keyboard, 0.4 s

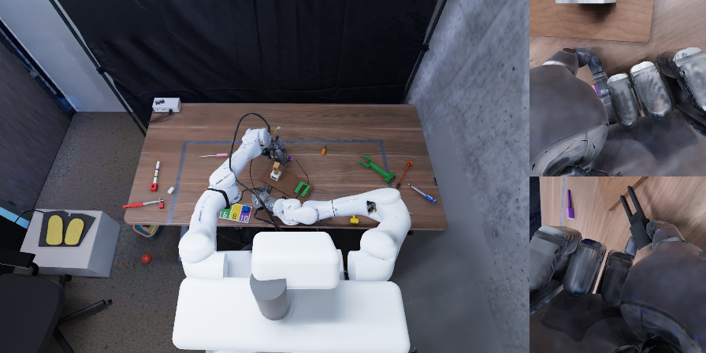R -27 1288 597, 26 72 65, 90 5 -43, 17, tips -48 -153 236, -46 -178 237, -25 -147 137, -3 -149 133, 15 -155 126. L 73 1295 771, 20 79 -58, -8 61 79, 0, tips -61 164 219, -65 169 222, -35 153 129, -16 156 127, 5 164 120. Camera 1321, -2 88 48, 100 2 0

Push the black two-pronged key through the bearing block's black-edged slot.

R> x17 L> d1
